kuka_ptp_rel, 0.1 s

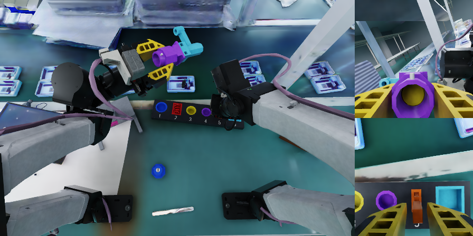R joints 21 81 44 -29 12 27, 293 -155 64, 43 -7 -90, -14 -99 1, 23. L joints -13 81 29 72 52 7, 303 24 288, 38 -90 21, -81 -43 -39, 38. Camera 22 2 590, 41 -1 -91, -2 -100 0

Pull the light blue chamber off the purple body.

R: PTP_REL {A1 -0.15, A2 -1.09, A3 2.44, A4 -3.64, A5 -0.22, A6 -0.07}
R: GRIP(24.1)
L: PTP_REL {A1 0.39, A2 -0.26, A3 -0.30, A4 0.33, A5 -0.03, A6 -3.22}
L: GRIP(19.9)
